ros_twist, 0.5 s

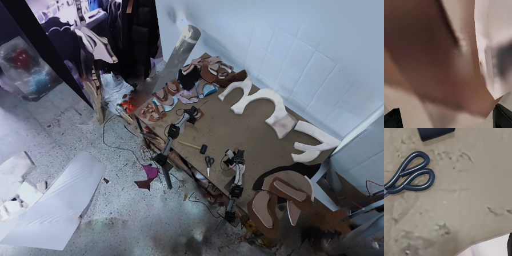R 369 -85 197, 2 65 -76, 100 -4 -1, 98. L 501 458 69, 18 2 -98, 23 -97 2, 69. Camera -509 -392 2525, 35 29 -89, 64 -77 0

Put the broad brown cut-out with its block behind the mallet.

right_twist: {linear: {x: 0.000, y: 0.000, z: 0.000}, angular: {x: 0.00, y: 0.00, z: 0.00}}
right_gripper: {position: 0.098}
left_twist: {linear: {x: -0.018, y: -0.119, z: -0.008}, angular: {x: 0.00, y: 0.02, z: -0.23}}
left_gripper: {position: 0.066}
